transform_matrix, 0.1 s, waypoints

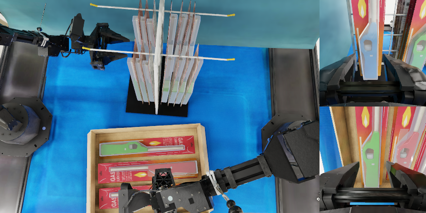R -191 -40 93, 0 -2 -100, 99 13 0, 50. L 263 120 152, -1 -100 1, -100 1 1, 49. Camera -141 -16 916, 27 1 -96, 6 -100 1
right matrix: -0.127 0.992 0.000 -0.191 0.992 0.127 -0.018 -0.040 -0.018 -0.002 -1.000 0.093; gripper: 0.050
left matrix: 0.010 -1.000 -0.012 0.263 0.009 0.013 -1.000 0.120 1.000 0.009 0.009 0.152; gripper: 0.049

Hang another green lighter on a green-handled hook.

right matrix: -0.139 0.990 -0.004 -0.191 0.990 0.139 -0.020 -0.045 -0.019 -0.007 -1.000 0.073
left matrix: 0.007 -1.000 -0.014 0.263 0.003 0.014 -1.000 0.119 1.000 0.007 0.003 0.152; gripper: 0.050
